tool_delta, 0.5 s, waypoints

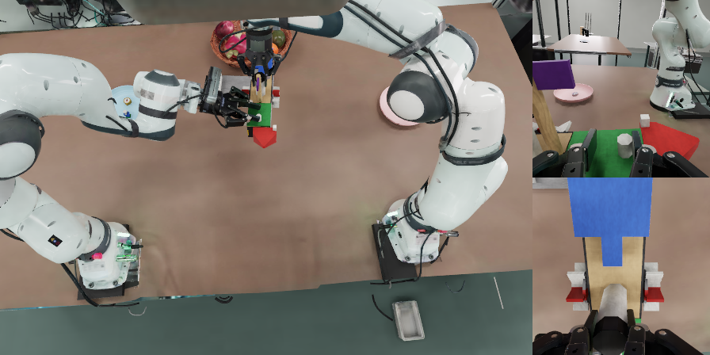R -24 829 621, 0 92 -39, 100 -1 -3, 31. L -35 848 521, 95 30 -9, -6 -11 -99, 37. Camera 1121, 0 94 34, 100 1 0

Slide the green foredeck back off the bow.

R502497496501502501469 L496508454500501496537
